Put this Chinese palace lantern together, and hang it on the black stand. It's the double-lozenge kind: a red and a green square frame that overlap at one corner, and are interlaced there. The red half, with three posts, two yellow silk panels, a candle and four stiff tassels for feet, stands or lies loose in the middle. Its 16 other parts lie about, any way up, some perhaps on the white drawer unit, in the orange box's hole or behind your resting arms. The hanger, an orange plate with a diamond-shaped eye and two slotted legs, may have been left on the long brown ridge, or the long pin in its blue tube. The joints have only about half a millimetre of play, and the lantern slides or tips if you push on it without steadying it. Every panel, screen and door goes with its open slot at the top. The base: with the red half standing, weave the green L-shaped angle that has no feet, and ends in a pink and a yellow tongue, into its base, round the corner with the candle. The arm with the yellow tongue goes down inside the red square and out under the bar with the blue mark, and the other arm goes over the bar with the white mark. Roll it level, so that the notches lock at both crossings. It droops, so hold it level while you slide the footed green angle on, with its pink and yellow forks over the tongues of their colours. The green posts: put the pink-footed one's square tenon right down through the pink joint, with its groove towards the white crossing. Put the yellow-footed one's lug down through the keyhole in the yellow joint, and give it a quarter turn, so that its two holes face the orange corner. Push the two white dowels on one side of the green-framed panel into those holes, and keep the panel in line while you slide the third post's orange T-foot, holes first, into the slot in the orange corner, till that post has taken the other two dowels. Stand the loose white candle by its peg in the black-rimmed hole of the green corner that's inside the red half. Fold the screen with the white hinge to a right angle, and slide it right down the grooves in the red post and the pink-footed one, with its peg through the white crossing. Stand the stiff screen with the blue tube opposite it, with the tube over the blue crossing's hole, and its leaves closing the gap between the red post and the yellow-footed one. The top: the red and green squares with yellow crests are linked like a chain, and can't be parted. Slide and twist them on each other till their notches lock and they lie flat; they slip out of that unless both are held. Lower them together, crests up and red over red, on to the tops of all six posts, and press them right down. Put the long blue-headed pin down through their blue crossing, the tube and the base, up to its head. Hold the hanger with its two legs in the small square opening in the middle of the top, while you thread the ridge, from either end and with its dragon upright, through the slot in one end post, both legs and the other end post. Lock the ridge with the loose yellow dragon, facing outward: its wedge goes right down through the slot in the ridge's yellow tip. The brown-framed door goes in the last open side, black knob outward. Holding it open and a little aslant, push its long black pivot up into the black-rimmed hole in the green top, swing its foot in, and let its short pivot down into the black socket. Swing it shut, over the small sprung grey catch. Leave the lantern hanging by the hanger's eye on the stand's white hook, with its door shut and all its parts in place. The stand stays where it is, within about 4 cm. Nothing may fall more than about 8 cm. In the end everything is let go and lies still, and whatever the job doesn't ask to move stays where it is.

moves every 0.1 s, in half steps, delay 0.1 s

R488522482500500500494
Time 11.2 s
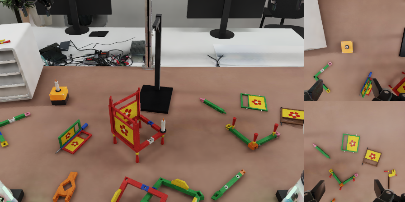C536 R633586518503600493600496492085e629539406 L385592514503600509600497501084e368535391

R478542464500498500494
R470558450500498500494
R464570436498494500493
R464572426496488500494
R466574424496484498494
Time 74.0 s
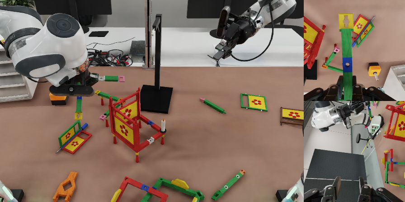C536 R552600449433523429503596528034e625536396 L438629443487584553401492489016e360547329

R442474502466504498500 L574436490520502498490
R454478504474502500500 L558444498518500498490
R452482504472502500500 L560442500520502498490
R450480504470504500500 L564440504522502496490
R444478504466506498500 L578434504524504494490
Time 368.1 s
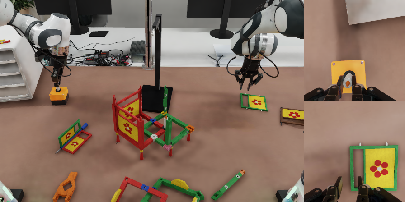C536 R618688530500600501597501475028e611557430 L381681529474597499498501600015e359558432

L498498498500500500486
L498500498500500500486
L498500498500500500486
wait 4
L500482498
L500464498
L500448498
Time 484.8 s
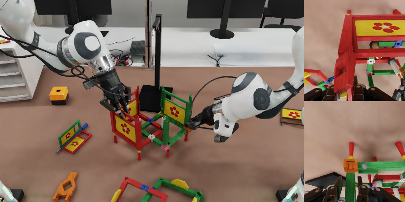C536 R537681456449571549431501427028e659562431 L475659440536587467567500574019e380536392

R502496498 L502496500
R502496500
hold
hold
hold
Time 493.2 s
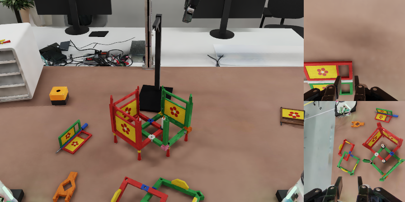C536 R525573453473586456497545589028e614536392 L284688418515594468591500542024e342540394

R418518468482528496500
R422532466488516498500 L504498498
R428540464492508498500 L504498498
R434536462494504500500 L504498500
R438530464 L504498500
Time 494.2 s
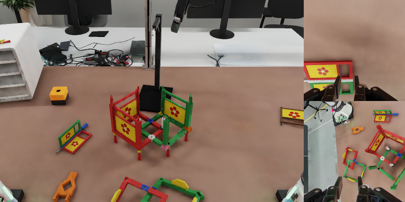C536 R516580449469582453510552585028e612536392 L284688418514594468591500541024e342539394

R456512468
R460506470
R464502470
R464500472
R464500472
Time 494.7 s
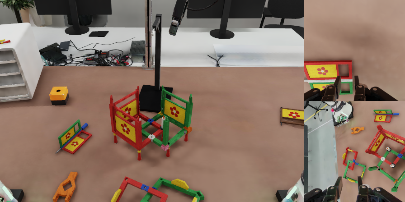C536 R515582449469582453510552585028e612536391 L284688418514594468591500542024e342539394

R464500472
R468500474
R480498482
R492498492
hold
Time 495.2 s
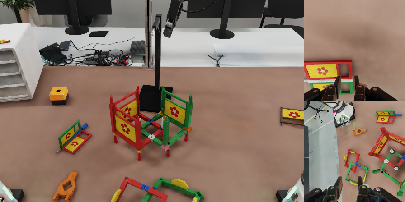C536 R510582445469582452511553584028e611536391 L284688418514594468591500542024e342539394

R504498504
R504498504
hold
hold
hold
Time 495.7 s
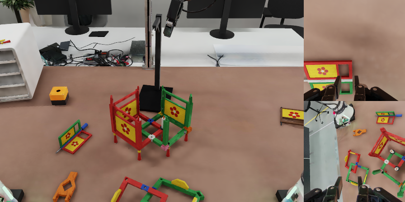C536 R510582445468581452511554584028e611536391 L284688418514594468591500542024e342539394

hold
L504520494
L506538488
L510554482
L510562478
L506552482
L504546484498500498500
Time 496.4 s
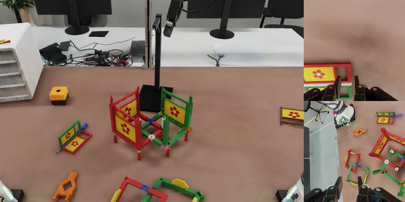C536 R510582445468581452511554584028e611536391 L286693416514594469591500541024e340540396

L500540486
L500536488
L500532488
L500528488
L500526488
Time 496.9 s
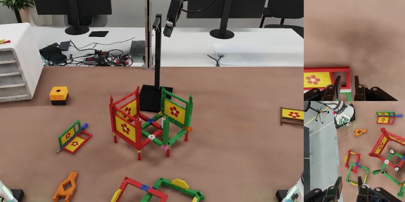C536 R510582445468581452511554584028e611536391 L287699415514594468591501541024e338543399

L500526488
L500526488
L500524488
L498518490
L498514490
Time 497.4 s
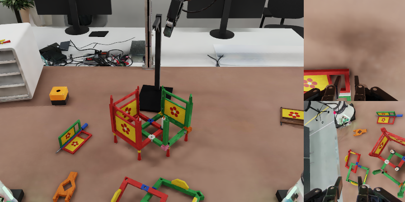C536 R510582445468581452511554584028e611536391 L288702414514594468591501541024e336544401

L496510492
L496510494
L496508494
L496508494
L498506498
L500504502
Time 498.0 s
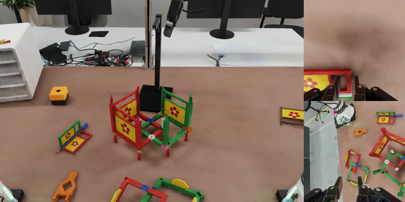C536 R510582445468581452511554584028e611536391 L287703412514594468591501542024e335544401

L500502506
L500500506
L498500506
L498500502
L496498502
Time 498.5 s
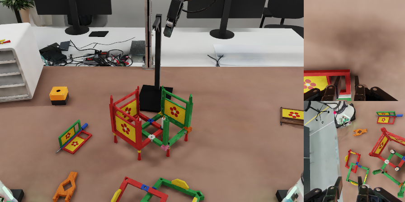C536 R510582445468581452511554584028e611536391 L288704413514594468591500542024e335544401

L496498500
hold
hold
hold
hold
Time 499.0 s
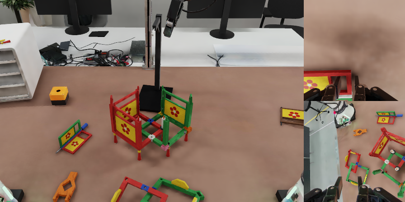C536 R510582445468581452511554584028e611536391 L287704413514594468591500541024e335544401

L502500500498500498476
L502500500498500498476
L502500500498500498478
L502500500498500498491
L502500500498500498491
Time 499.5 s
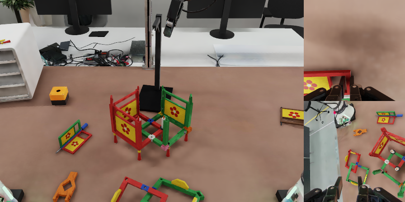C536 R510582445468581452511554584028e611536391 L287704413514594468591500541008e335545401

L502500500500500500491
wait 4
L502480500
L502460500
L502440500
L502422502
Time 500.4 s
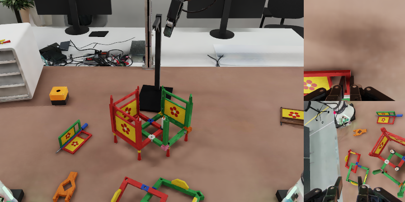C536 R510582445468581452511554584028e611536391 L287703413515593467591500541008e335544401

L502430502
L502446500
L504466496
L506482492
L506488490
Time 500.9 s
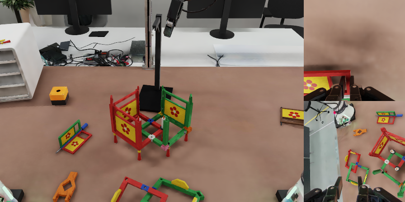C536 R510582445468581452511554584028e611536391 L286695414515594468591499542008e339541396

L506490490
L506490492
L504490496
L502492498
L500496500
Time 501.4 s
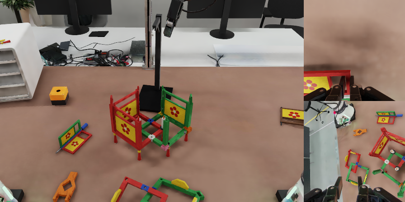C536 R510582445468581452511554584028e611536391 L287694413515594468591500541008e340540395

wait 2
L498504502
L498504502
L498504500
L498504500
L498504500
L498504500
L498504500
L504476512500500508491
L508450524500500516491
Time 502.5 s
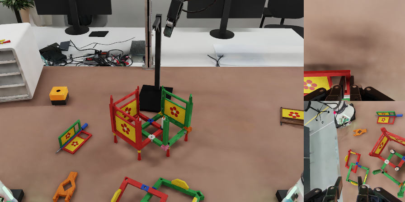C536 R510582445468581452511554584028e611536391 L287693413514594468591500541008e342539393

L516424536504500522491
L520430530506500518492
L532420532508500518491
L542418530510500516491
L548414536510500518491
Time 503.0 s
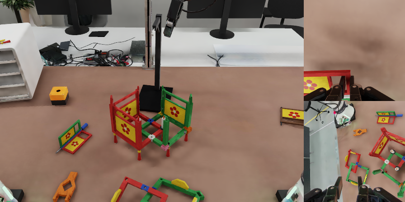C536 R510582445468581452511554584028e611536391 L288684418504595468590511541008e349536387

L540432528510502514492
L544432528510502514492
L548430528510500514492
L556424532510500516492
L544438526508502514492
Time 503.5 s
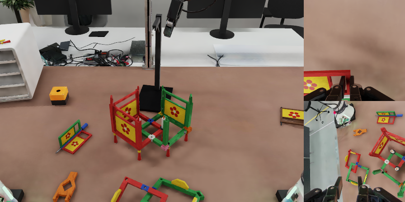C536 R510582445468581452511554584028e611536391 L295673424496596472589516542008e359534376

L548436524510502514492
L552434524512502514492
L560428528512500514492
L550442520510500510492
L556440522512500510492
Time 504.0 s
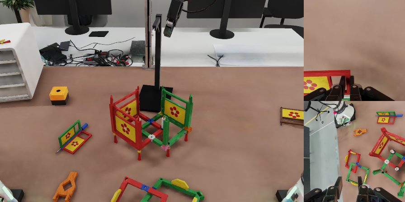C536 R510582445468581452511554584028e611536391 L303662430488596476588522543008e368534365

L562438524514500510492
L574432528516500510492
L564446524514500506492
L572444524516498504492
L576444522516498502492
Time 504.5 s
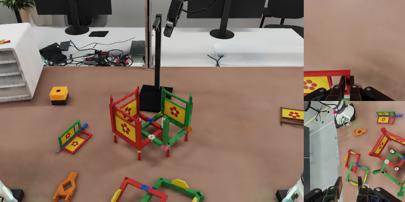C536 R510582445468581452511554584028e611536391 L310652434479596481586527543008e376536353

L586440526516498502492
L570452522514498502492
L574450522516498502492
L578450520516498500492
L590444522518498500492
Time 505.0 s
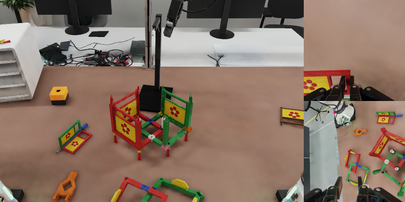C536 R510582445468581452511554584028e611536391 L320643438475596487584528546008e380540343

L574454518514500500492
L576452518516500500492
L582450518516500500492
L592444520518498500492
L576454516514500498492
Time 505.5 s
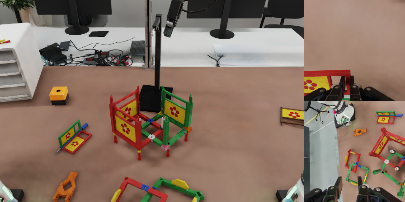C536 R510582445468581452511554584028e611536391 L332635442472596493583527548008e383545335

L578450516516500498492e506532452
L582446518516500498492
L596440523516500496492
L580450518514500496492
L582450516514500496492
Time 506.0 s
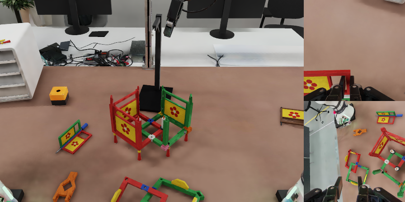C536 R510582445468581452511554584028e611536391 L343628444470595501582526551008e383550327

L586450516514500496492
L598444517516500496492
L582454514512502496492
L586452512514502496492
L590452510514502494492
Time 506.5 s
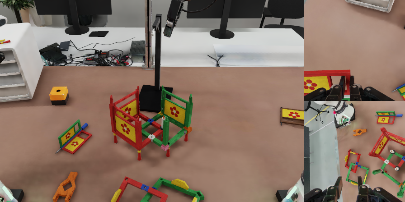C536 R510582445468581452511554584028e611536391 L355620447468594508581523553008e382553323

L602448513516502492492
L584458508512502494492
L588456506512502494492
L594456506514502492492
L606452509516502492492
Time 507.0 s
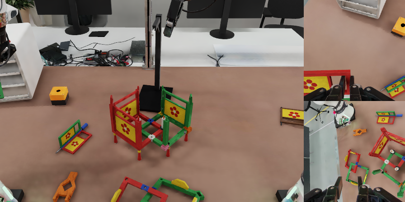C536 R510582445468582452511554584028e611536391 L367613449468593515581519555008e382555320

L588462504512502492492
L590462502512502492492
L594462502512502490492
L606458503514502490492
L588466500510502492492
